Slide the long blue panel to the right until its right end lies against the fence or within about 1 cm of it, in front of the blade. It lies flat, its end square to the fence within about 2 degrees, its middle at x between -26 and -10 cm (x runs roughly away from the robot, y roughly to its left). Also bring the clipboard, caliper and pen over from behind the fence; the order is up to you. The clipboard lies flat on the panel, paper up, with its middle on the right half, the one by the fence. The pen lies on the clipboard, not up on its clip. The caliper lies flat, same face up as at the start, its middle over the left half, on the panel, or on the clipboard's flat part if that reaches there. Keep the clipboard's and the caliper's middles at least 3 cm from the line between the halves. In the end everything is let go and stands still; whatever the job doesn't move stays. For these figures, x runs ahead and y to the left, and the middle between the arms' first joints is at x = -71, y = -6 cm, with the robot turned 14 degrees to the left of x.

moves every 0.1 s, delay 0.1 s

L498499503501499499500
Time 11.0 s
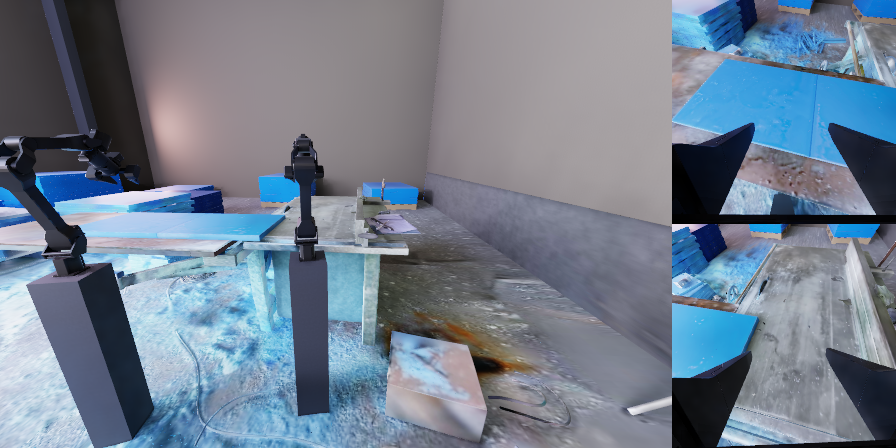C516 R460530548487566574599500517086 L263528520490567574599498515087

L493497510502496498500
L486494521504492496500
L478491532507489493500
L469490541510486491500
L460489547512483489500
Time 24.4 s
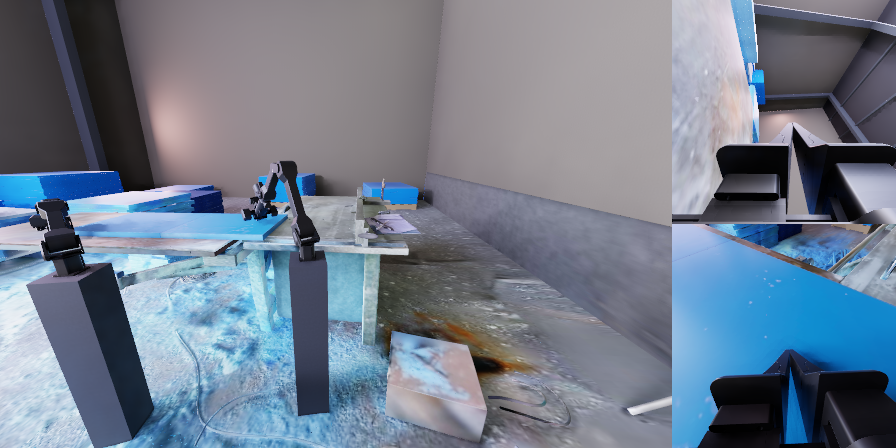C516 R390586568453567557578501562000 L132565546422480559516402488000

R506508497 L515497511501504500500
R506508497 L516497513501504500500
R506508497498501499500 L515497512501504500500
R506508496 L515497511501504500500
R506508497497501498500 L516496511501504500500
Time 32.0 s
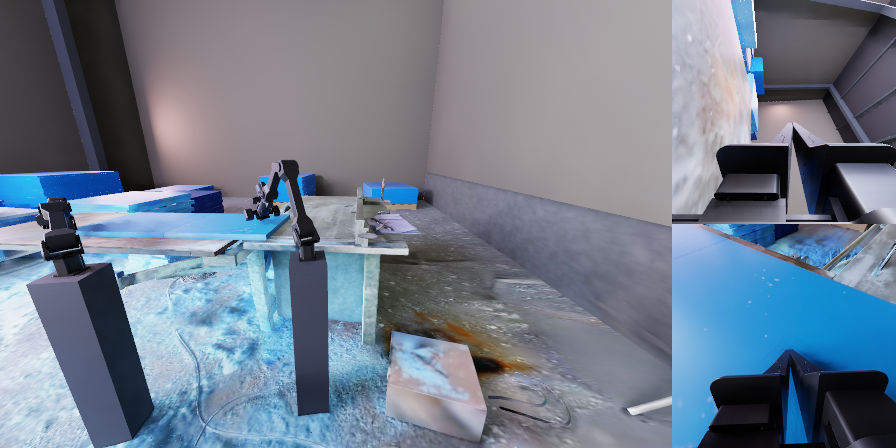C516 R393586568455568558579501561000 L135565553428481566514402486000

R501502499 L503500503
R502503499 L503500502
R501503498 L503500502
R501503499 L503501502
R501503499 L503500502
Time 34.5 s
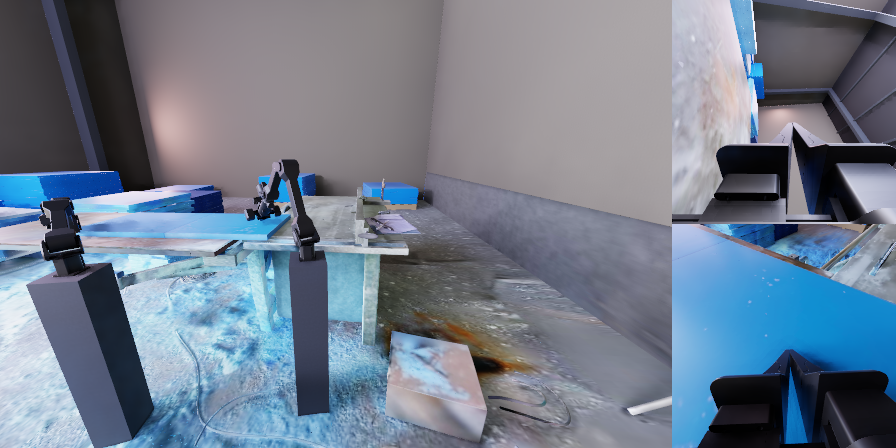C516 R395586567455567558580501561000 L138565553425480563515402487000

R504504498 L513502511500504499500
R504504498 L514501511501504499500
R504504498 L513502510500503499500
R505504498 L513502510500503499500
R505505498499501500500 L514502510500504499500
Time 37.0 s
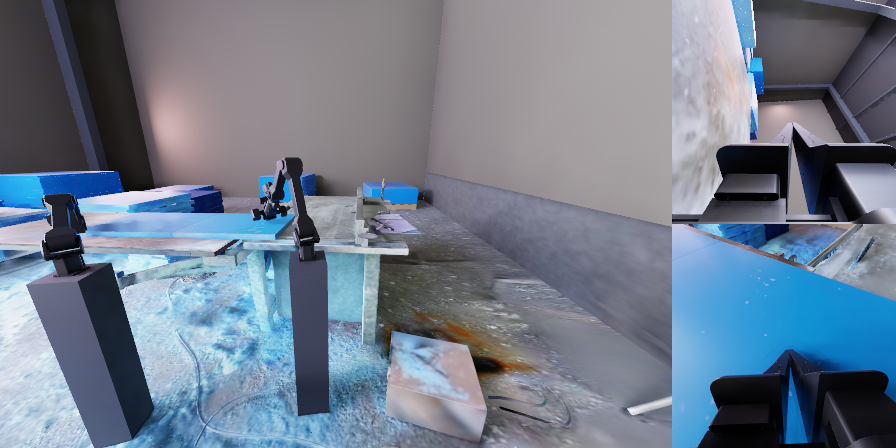C516 R404586567458567561583501556000 L147565554428480566515402487000

R505504498 L514502509500504500500
R506504498 L514503509500504499500
R506504498498501500500 L515502509501504499500
R506504498 L515502510500504499500
R504505498 L514501510500504500500
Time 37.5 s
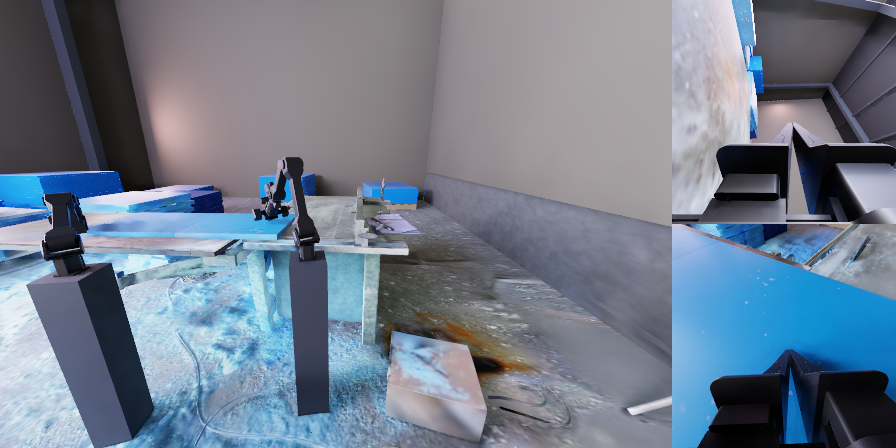C516 R406586567459568561584501555000 L150565554428480567515402486000

R504505498499501499500 L513503510500504499500
R503504498 L512502509500504499500
R502504498 L511502509500503499500
R502504499 L511503510500503499500
R501504499 L510501509500504500500
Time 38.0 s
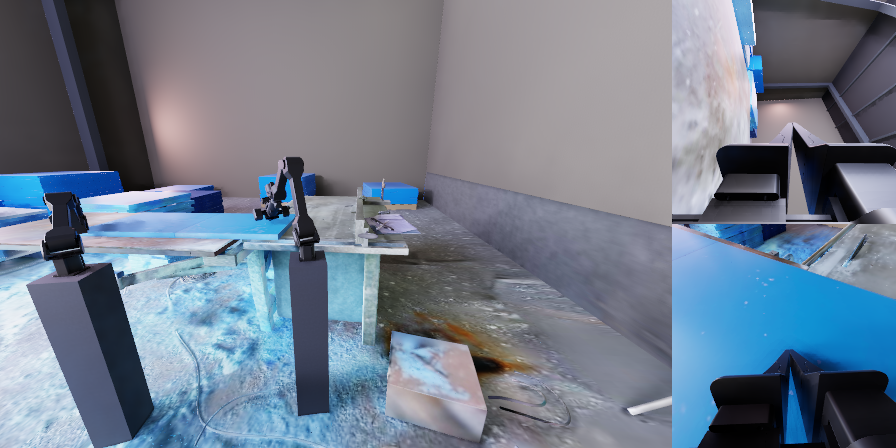C516 R407586567459567561584501554000 L150565554428480567515402486000

R501504498 L510501509500504500500
R501504498 L510502509500504499500
R501504499 L510502509500503499500
R501504498 L511502510500503499500
R501504498 L510502509500503499500
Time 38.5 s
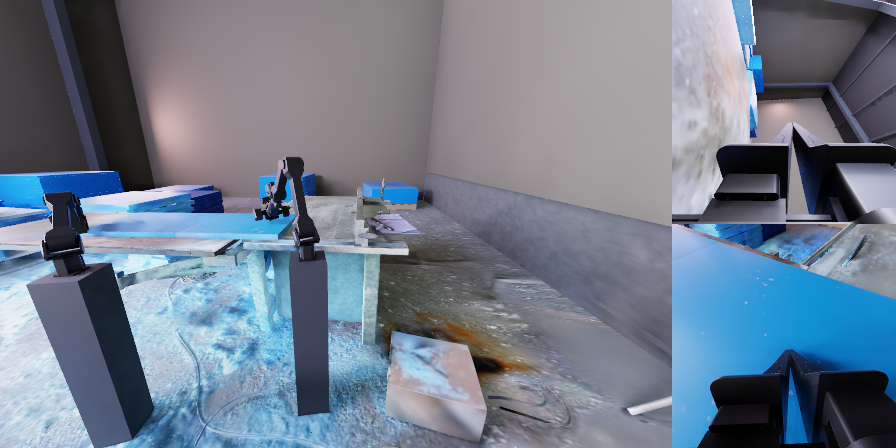C516 R407586567459567561584501554000 L150564554428480567515402486000

R501505498 L510502509500504499500
R501505498 L511501510500504499500
R501503498 L511503509500504499500
R501505498 L510503509500503499500
R501504498 L510503509500503499500
R501505498 L510501509500504500500
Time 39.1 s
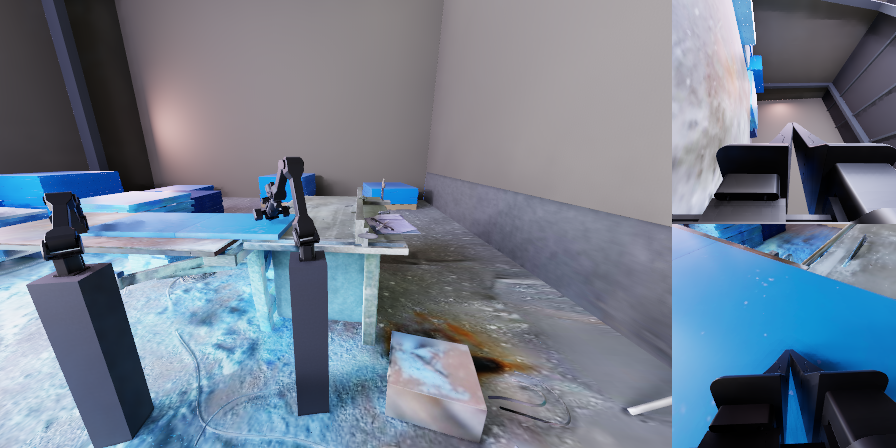C516 R407586567459567562584501554000 L150565554428480567514402486000

R501504498 L511501510500504500500
R501504498 L510502509500503499500
R501504498 L509503508500503499500
R502504498 L510503509500503499500
R503505498 L511502509500504499500
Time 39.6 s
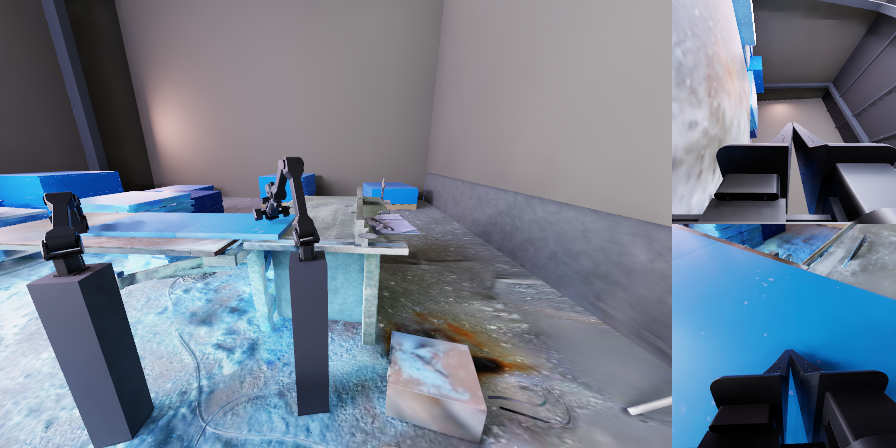C516 R407586567459567562584501554000 L150565554428480567515402486000

R504505498 L513502509500504499500
R505504499499501499500 L514503509500504499500
R506504498 L515502509500504499500
R506505498499501499500 L515501510500504500500
R506504498 L516503510500504499500
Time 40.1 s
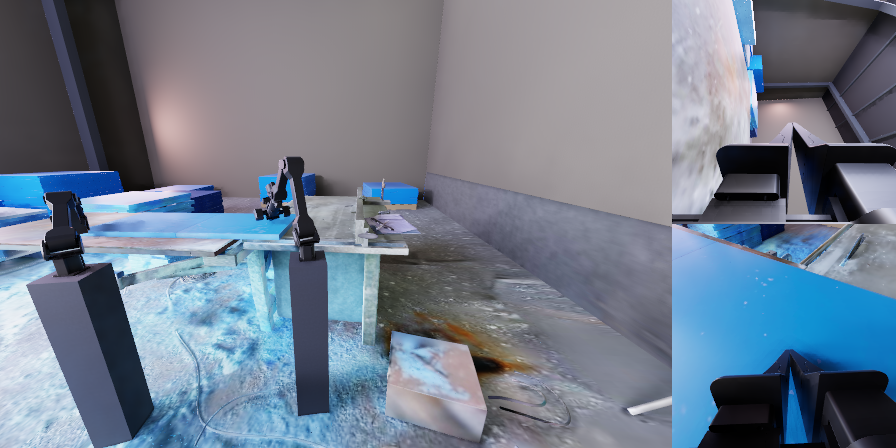C516 R409586567460567562584501554000 L152564554429480567515402486000

R506504498499502499500 L515502509500504499500
R507505499 L515503509500505499500
R506505498 L515502509500504499500
R505505498 L516502509500504499500
R507505499499501500500 L515503508500504499500
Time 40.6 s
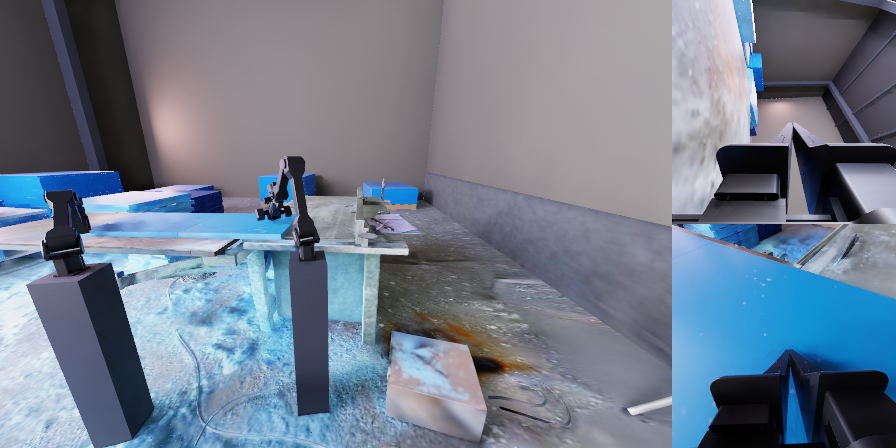C516 R411585567461567563585501552000 L154565554429480568514402486000

R507504498 L515502509500504500500
R506504498498502499500 L515502509500504499500
R506504498 L516502510500505499500
R506504498 L515503509499505499500
R506505497499501500500 L515504509499504498500
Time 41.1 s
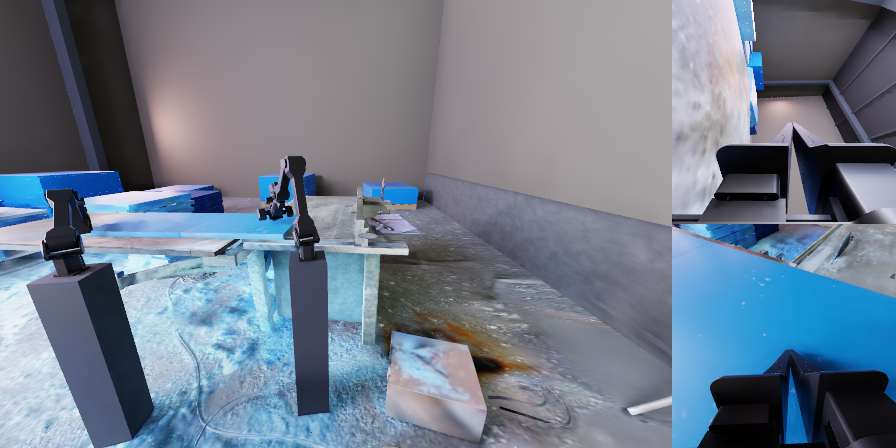C516 R413585567462568563586501551000 L157564555431480569514402486000

R506505498 L514504509499504498500
R506505498 L514503509499504498500
R506505498499501499500 L515503510499504498500
R506505498 L515504510499504498500
R506505498498501499500 L514503509499504499500
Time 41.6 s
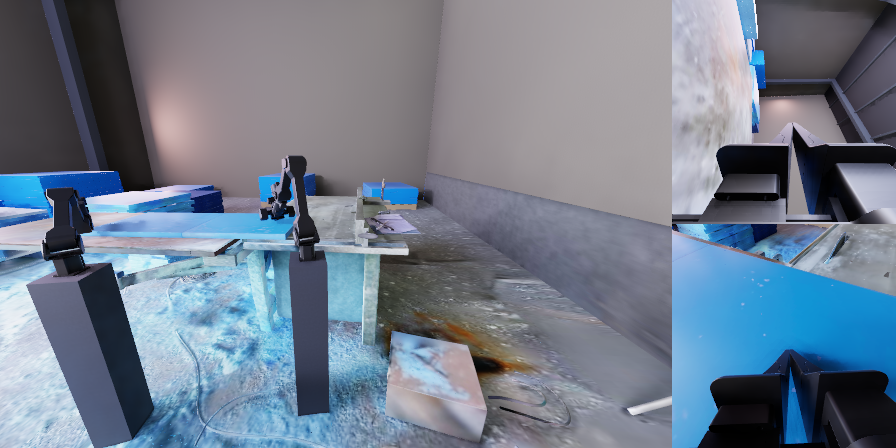C516 R416585567463567564587501549000 L159565555431483570512402488000

R506505498 L515504509499504498500
R507505498499502499500 L516503510500505498500
R506504498 L515502510499505499500
R506504499 L515503510499504498500
R507505498 L515503509499504498500
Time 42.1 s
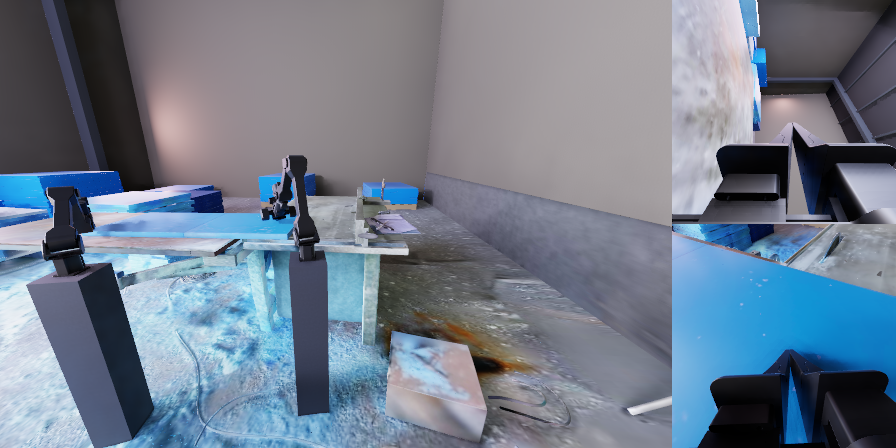C516 R418585567464567565588501548000 L161565556431485571511401489000

R507505498498501500500 L515502509499504499500
R506505498 L515504509499504498500
R506504498499502499500 L515502510500504498500
R506504497 L515503510499504499500
R506504497 L515503510499505499500
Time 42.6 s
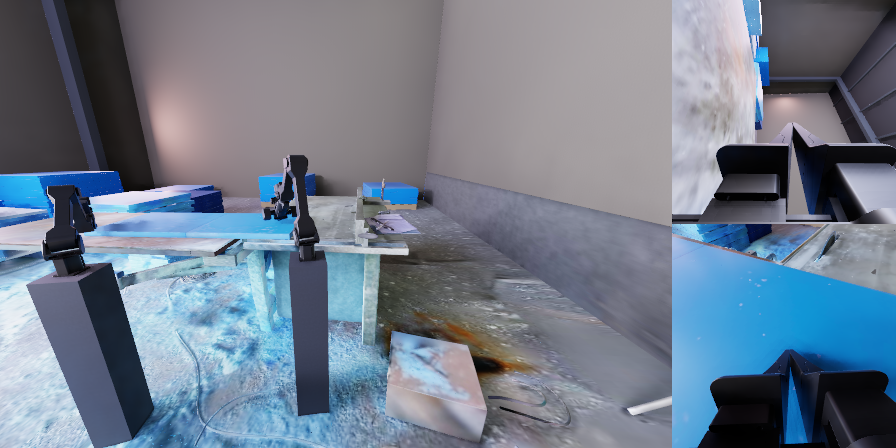C516 R420585567465567566589501546000 L163566556432486572510401490000

R506505498498501500500 L515503509499505498500
R506504498 L515503509499504498500
R506504498499502499500 L515502508499504498500
R506504499 L515502509500504499500
R506505498 L514503509499504499500
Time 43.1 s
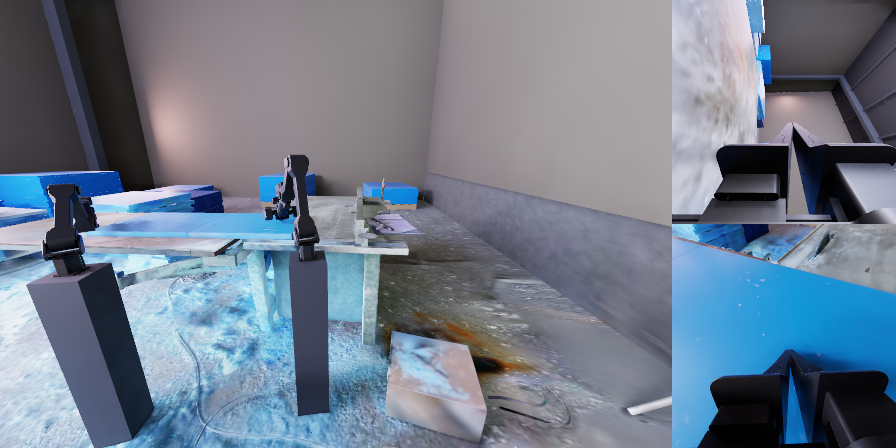C516 R423585567467567566590500544000 L166566557433488573508401492000

R506505498498501500500 L514502508499504499500
R507504498 L516503509499504498500
R507504498 L516503510499504498500
R506505498499502499500 L515503509499504498500
R507504498 L515502508500505499500
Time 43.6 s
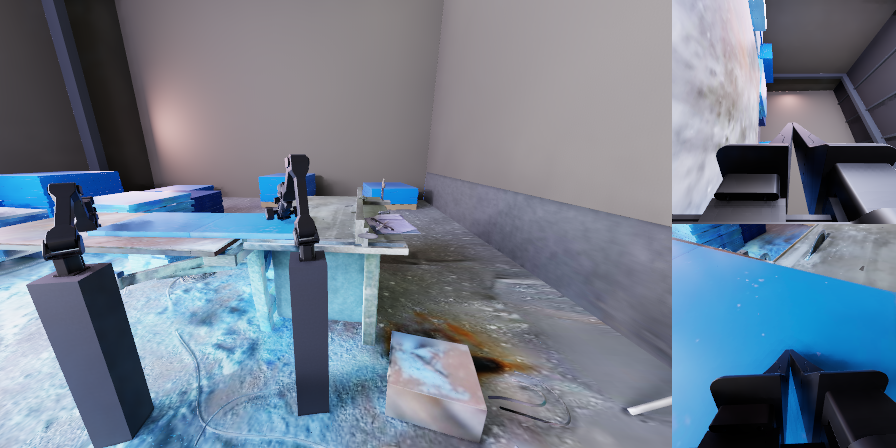C516 R425585567467567567590501543000 L168567558433491574507400493000

R506504498 L515502508499505499500
R506504498 L515502508499504498500
R507504499498502499500 L515503509499504498500
R507504498 L515502508499504498500
R506504498 L515502508500504498500
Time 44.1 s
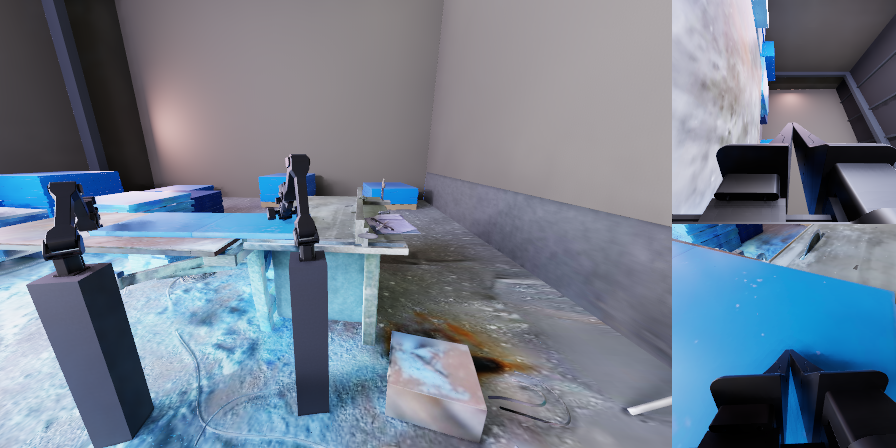C516 R427585567469568567591501541000 L170567558434493575505400495000

R507504498499502500500 L515503509500504498500
R506504499 L515502509500504499500
R506504499 L515502508499504499500
R505504499 L513502507499504499500
R505503498 L513502507499504498500
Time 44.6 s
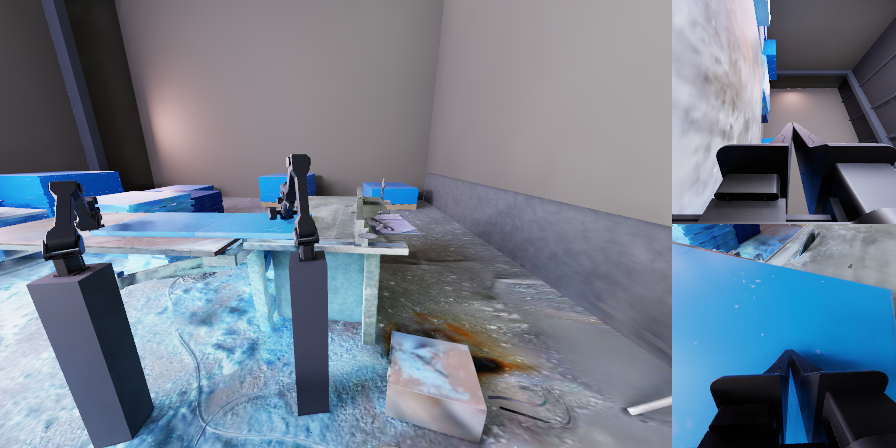C516 R429585567469567568592502540000 L172568559435494576504400496000

R506504498499502499500 L514502508500504498500
R504504498 L513502507500504499500
R505503499 L513502507500504499500
R506503499 L514502508499504498500
R504504498 L513502508499504499500
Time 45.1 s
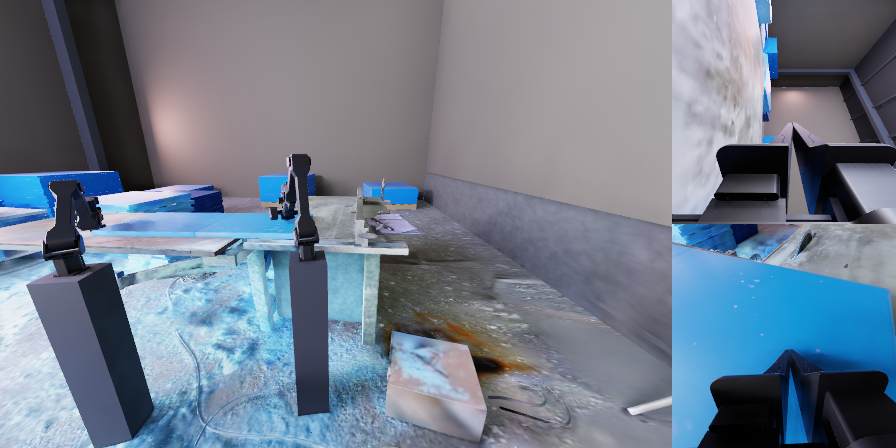C516 R431585567470567568592502539000 L173568559436495577503400497000

R505504498498502499500 L512502507499503499500
R505504498 L513502507500503499500
R505503499 L513501507500504499500
R504504498 L513501507500504498500
R505505498499501500500 L514502507499504498500
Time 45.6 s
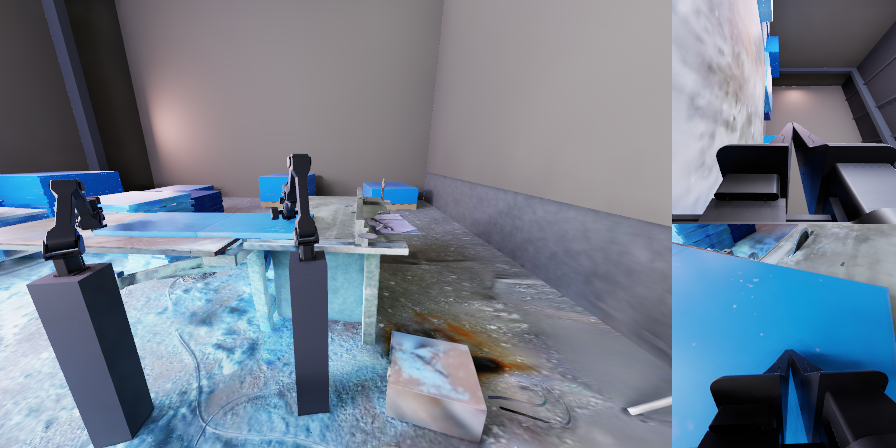C516 R433585567472568568593501537000 L175568560437497577503400498000

R505504499 L513501507500504499500
R504503499 L513501507500503499500
R504503498 L512501507500503499500
R503503498 L512500507500503499500
R502504498 L511502506500504499500
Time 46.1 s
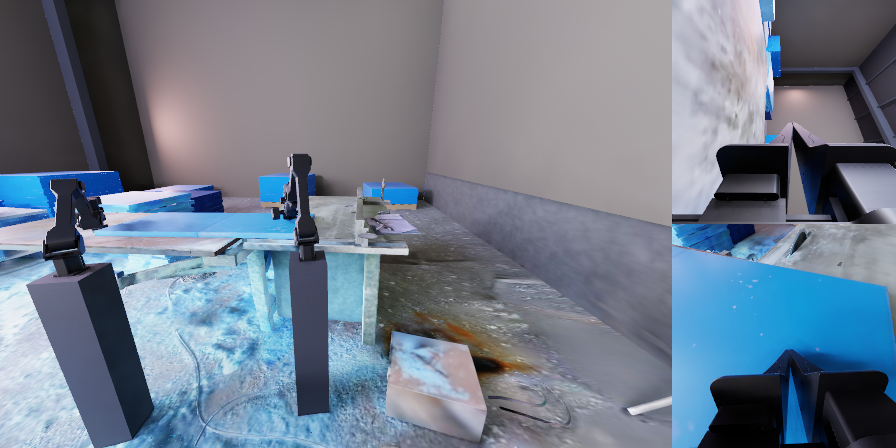C516 R434585568472567568593502537000 L176569560437498577502400498000

R502504499 L510501506500504499500
R501504498 L510501507500503499500
R501504498 L510501507500503499500
R501504498 L510500506501503499500
R501504498 L509500506501503499500
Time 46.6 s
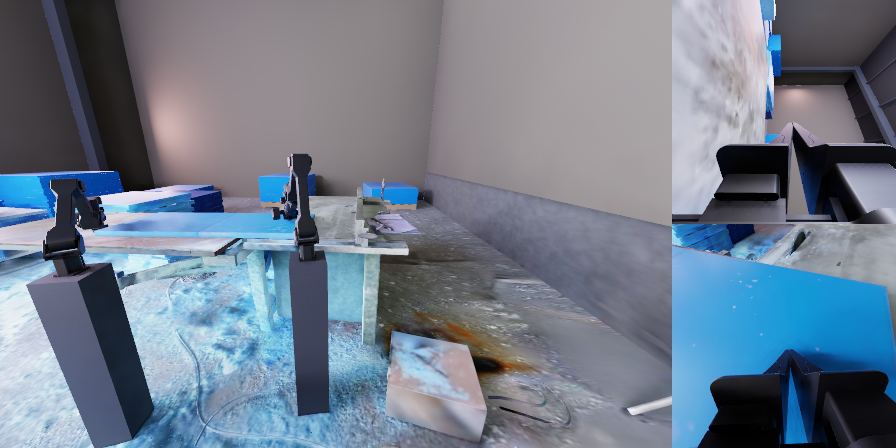C516 R434585568472567568593502537000 L176569560437498578502400499000

R501504498 L510500507500503499500
R501504498 L510501507500503499500
R501504498 L509501506500503499500
R501504498 L510500506501503500500
R501504498 L510499507501503500500
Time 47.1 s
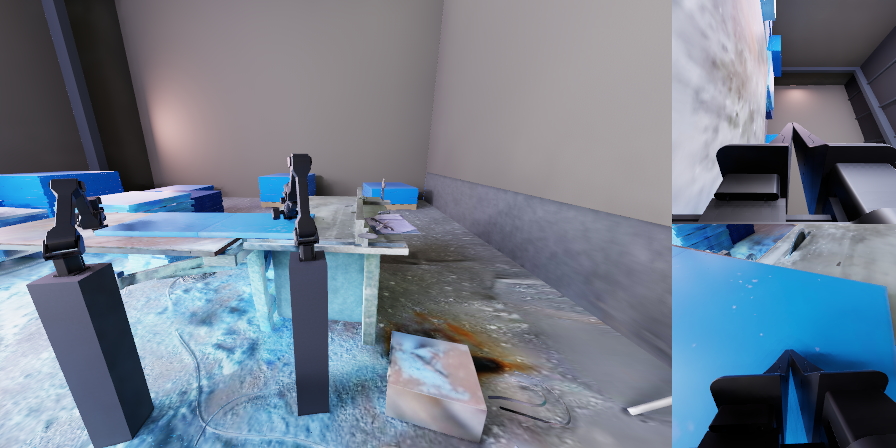C516 R434585568472567568593502537000 L176569560437498578502400499000

R501504498 L510500507500504499500
R501504498 L509501506500503499500
R501504498 L510500506501503499500
R501504498 L510501506500503499500
R501504498 L510501507500503499500
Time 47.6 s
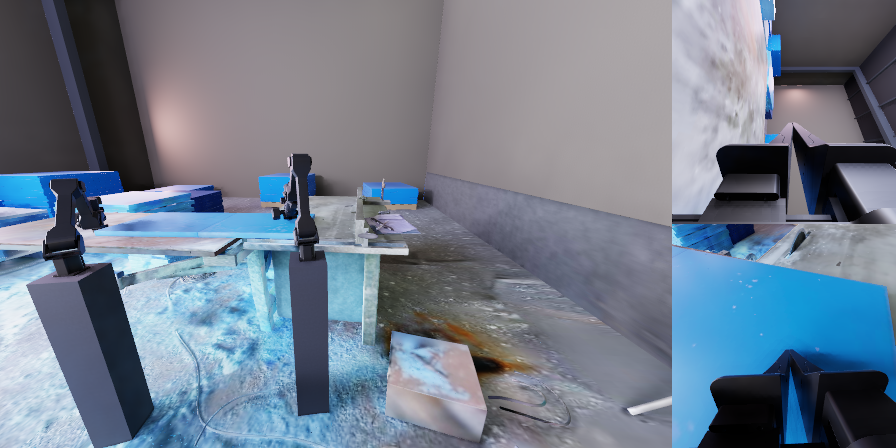C516 R434585568472567568593502537000 L176569560437498578502400498000

R501504498 L509500506501503499500
R501499497 L504499504501503500500
R501492498 L500500503500503500500
R501488498 L497498504500503499500
R500484500 L493499505
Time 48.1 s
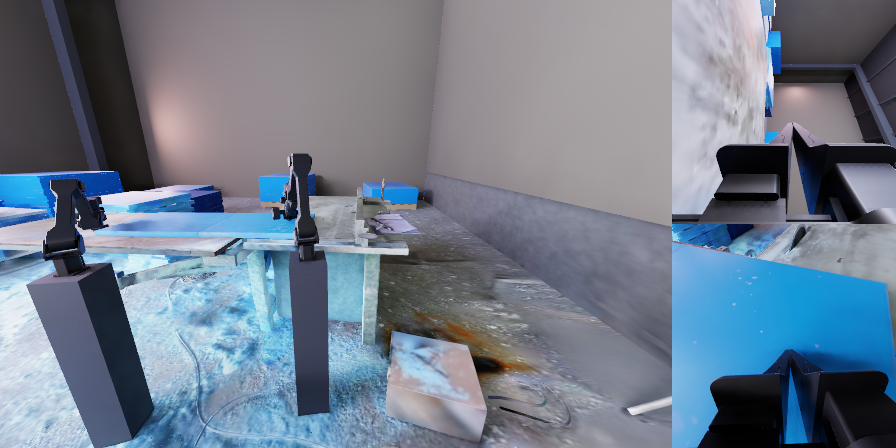C516 R435585566473571565593502536000 L177569561440498580501400498000

R500486501 L494498504
R499483503 L497500505500501500500
R499482503 L500498509
R499479502 L501499511500502500500
R500480503 L501499510
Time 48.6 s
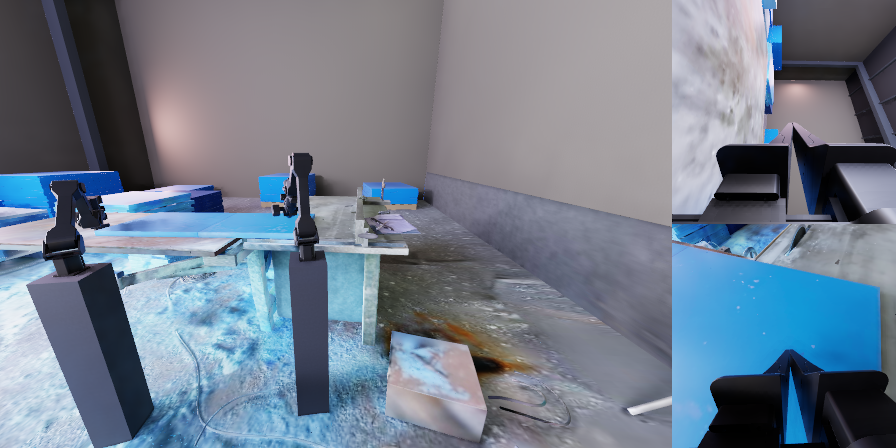C516 R435580566473571565593502536000 L176568565442498581500400498000

R500480503 L500499508
R499479502 L499499508
R499479502 L501500509500501500500
R499480502 L500499509
R500482502 L500499506
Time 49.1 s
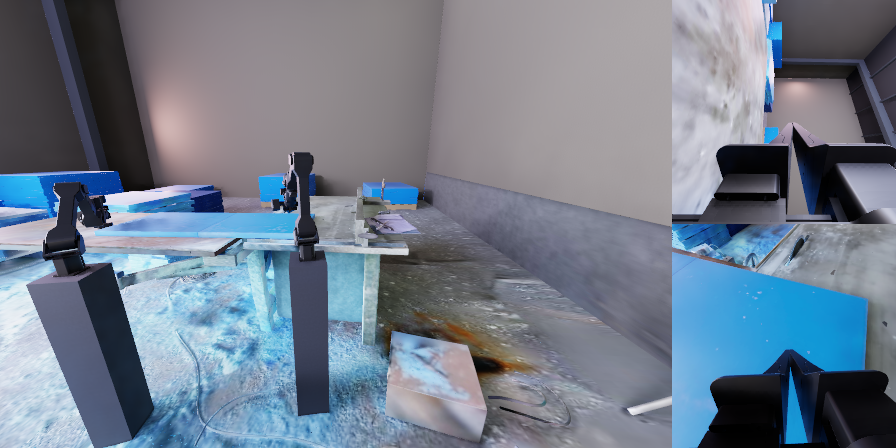C516 R435573566473571565593502536000 L176568570443499582500400498000

R500481502 L501499507500501500500
R500480502 L500501507
R499478502 L500501509
R500479501 L501500509500501500500
R499482501 L500499507
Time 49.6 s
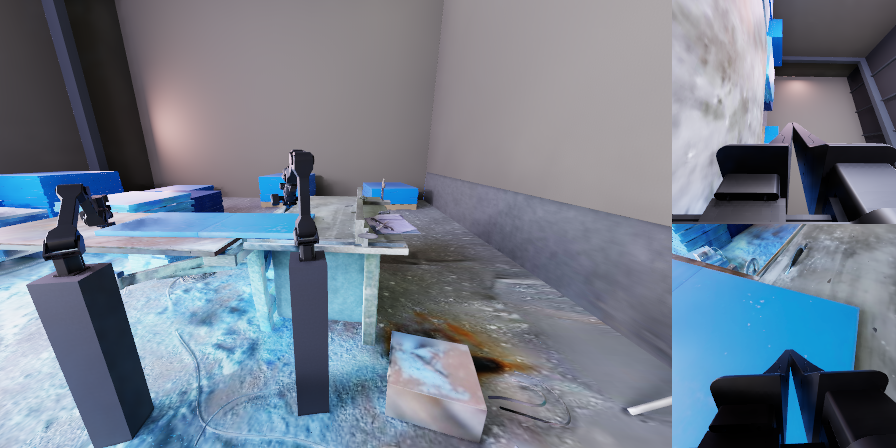C516 R435566566473571565593502536000 L176568574444499583499400498000

R500482502 L501499507
R500480502 L501500508500501500500
R500479502 L500499508
R500480501 L500499508500501500500
R500483501 L499498507
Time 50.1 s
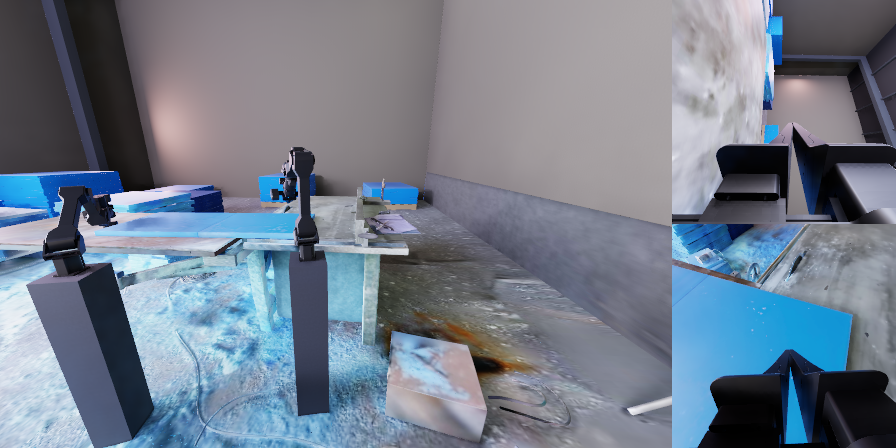C516 R435559566473571565593502536000 L176568577445499584499400498000

R500487501 L500500504
R500488501 L500500503500501500500
R499485502 L501500504
R499484501 L500499504
R500486501 L500499504
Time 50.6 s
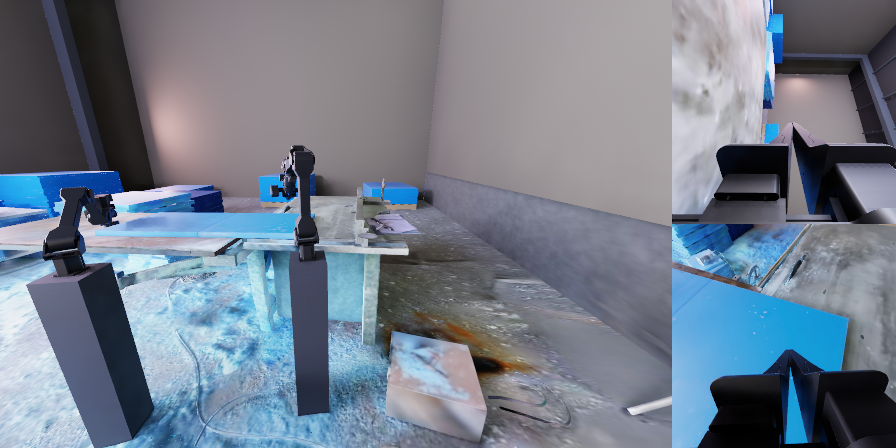C516 R435555566473571565593502536000 L176568579446499584499400498000

R500487501 L500499503
R500488501 L500500503
R500488502 L500499503
R500489501 L500499502
R500489501 L499499502
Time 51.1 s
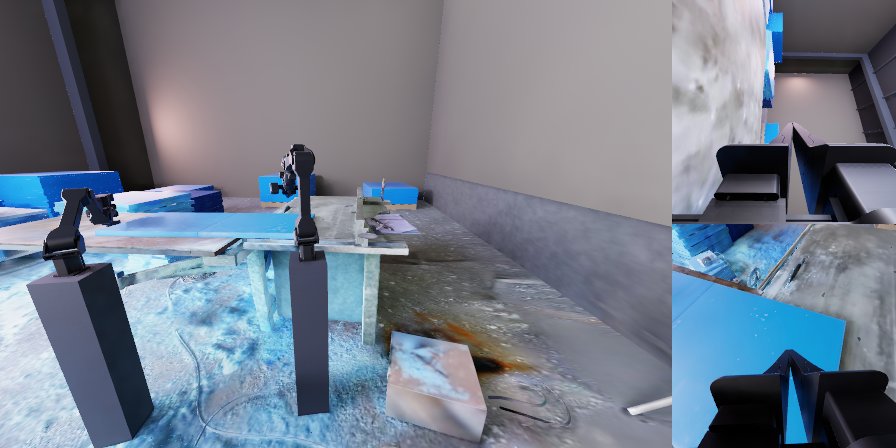C516 R435552566473571565593502536000 L177569581446499584499400498000

R499490501 L500500503
R500489501
R499489501
R500489501
R500489501
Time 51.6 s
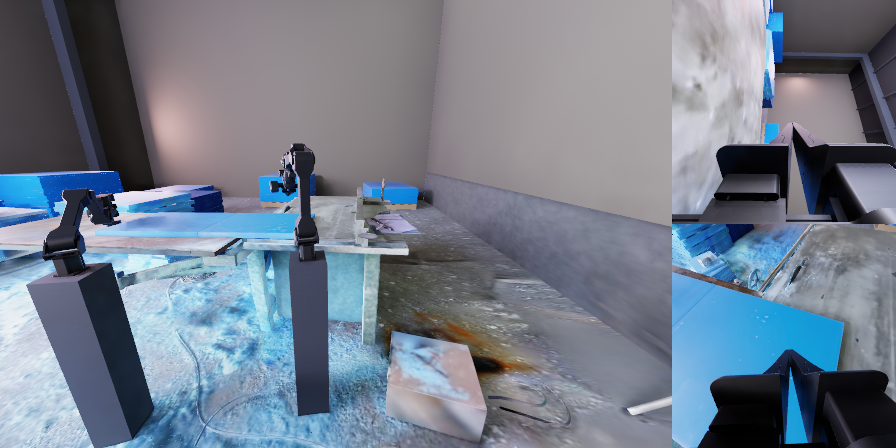C516 R435550566473571565593502536000 L177569582446499584499400498000

R500490501
R500489501
R500489501
R500490501
R500492501
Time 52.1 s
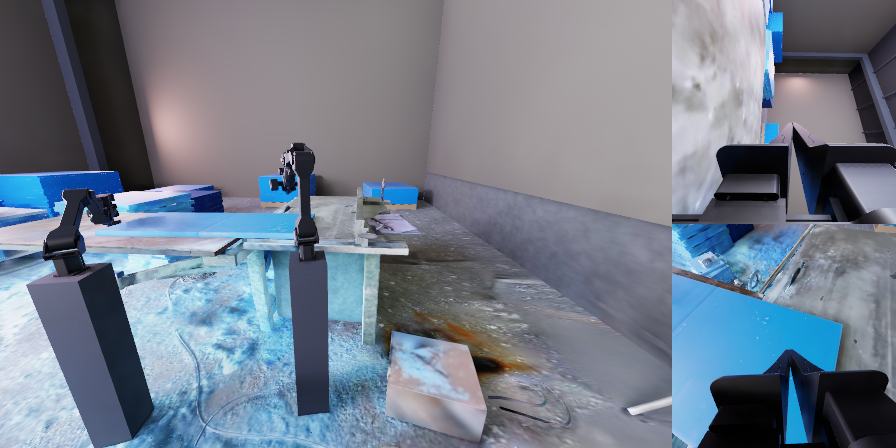C516 R435548566473571565593502536000 L177568582446499584499400498000

R500494502
R500494501
R499493501
R500494501
R500496501
R500498501
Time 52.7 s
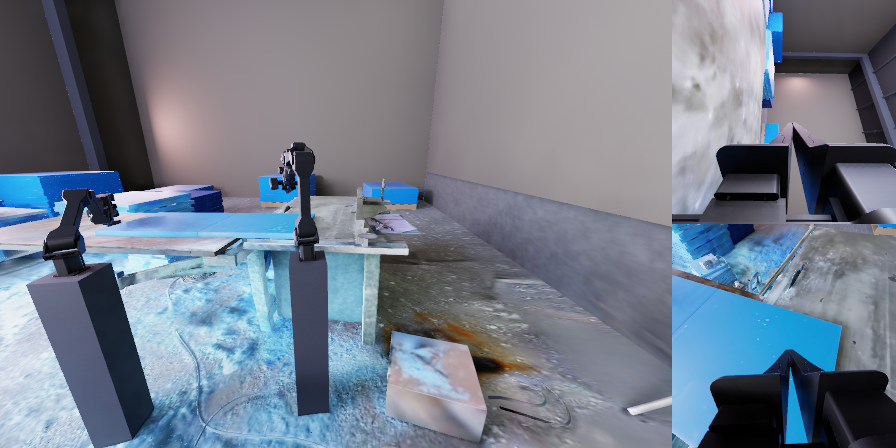C516 R435547566473570566593502536000 L177568582446499584499400498000

hold
hold
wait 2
R501500500500501500540 L501500501500502500500
R500500499500501500540 L503500502
R501500500500501500540 L503500502
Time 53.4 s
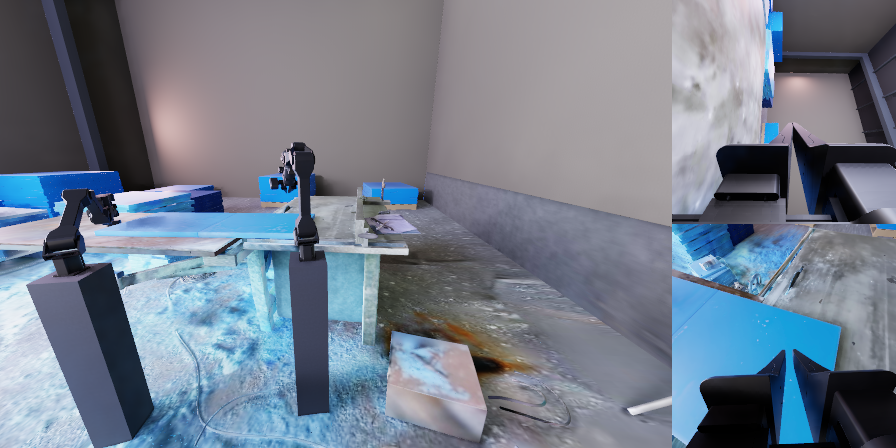C516 R435546567474570566593501536030 L177568582448499585499400498000

R500500500500500500535 L503499502
R500500500500500500517 L504500502
R500500500500500500507 L504500502
L503500501
L503500501
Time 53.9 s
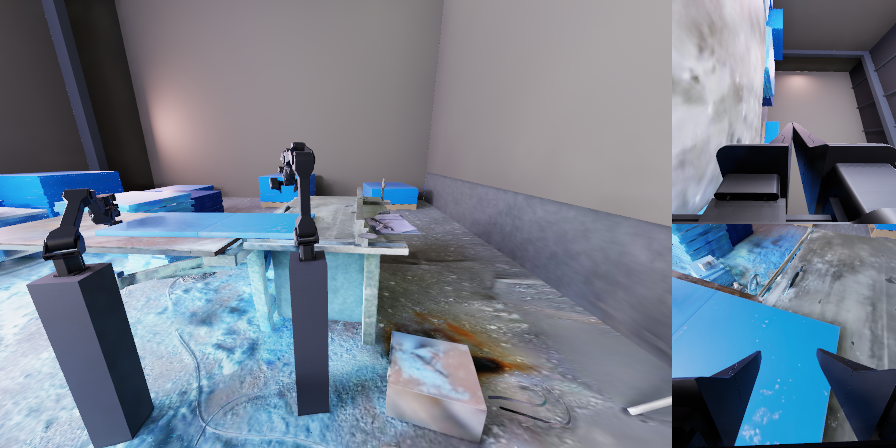C516 R435546567474570566593501536065 L179569583448499585499400499000

L503499501
L503499501
L503500501
L504499502
L505499502
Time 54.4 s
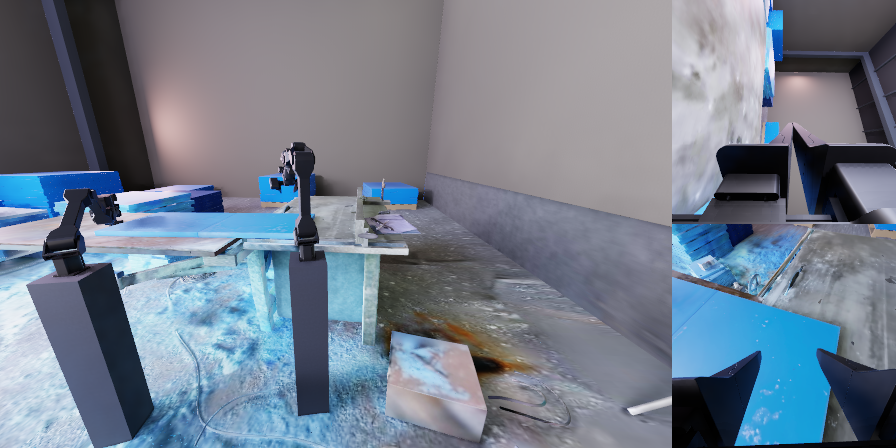C516 R435546567474570566593501536065 L179569583447499585500400499000

L504498502
L505501503
L507500504
L508500504
L509499504
